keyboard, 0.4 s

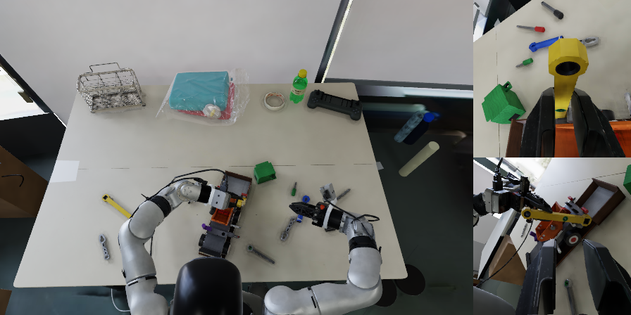R 173 835 295, -88 26 41, 45 74 49, 22. L 13 873 321, 89 45 -5, -27 43 -86, 14. Camera 995, 1 88 48, 100 -1 0

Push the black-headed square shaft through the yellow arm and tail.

R> x1 L> s1 x14
